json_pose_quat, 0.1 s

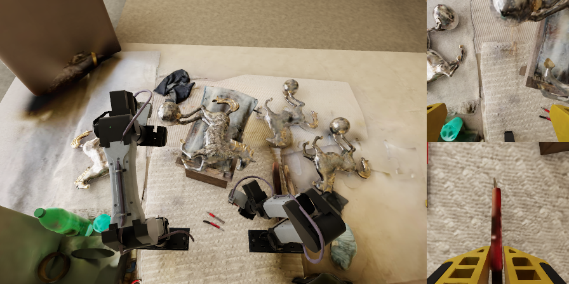R 145 -104 57, 20 28 -94, 90 -43 6, 10. L 277 257 426, 46 -1 -89, -4 -100 0, 94. Camera -119 41 1095, 49 -1 -87, 2 -100 2
{"right": {"position": [0.145, -0.104, 0.057], "rotation": [0.066, -0.831, -0.528, -0.163], "gripper": 0.010}, "left": {"position": [0.277, 0.257, 0.426], "rotation": [0.003, 0.971, -0.019, 0.237], "gripper": 0.094}}

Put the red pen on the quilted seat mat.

{"right": {"position": [0.139, -0.052, 0.050], "rotation": [0.105, -0.836, -0.506, -0.185], "gripper": 0.000}, "left": {"rotation": [0.003, 0.971, -0.020, 0.238]}}
